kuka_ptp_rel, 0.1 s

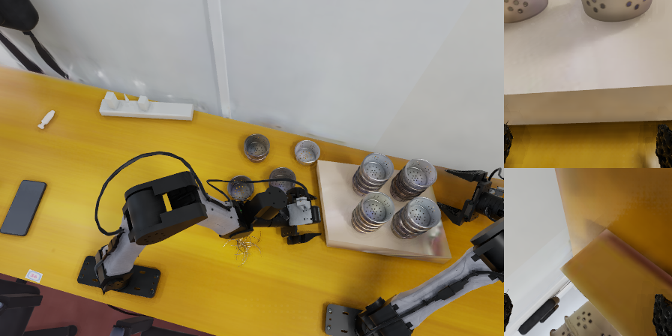R joints -46 137 102 -77 -59 11, 376 -483 65, 48 74 -47, -71 1 -70, 94. L joints -58 123 54 43 11 16, 244 -152 35, 29 -85 -44, -96 -25 -15, 94. Camera -66 -42 946, 42 8 -91, 19 -98 0

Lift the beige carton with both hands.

R: PTP_REL {A1 0.06, A2 -0.30, A3 -0.64, A4 0.45, A5 -0.02, A6 0.15}
L: PTP_REL {A1 -0.06, A2 0.33, A3 0.28, A4 0.19, A5 0.00, A6 0.07}
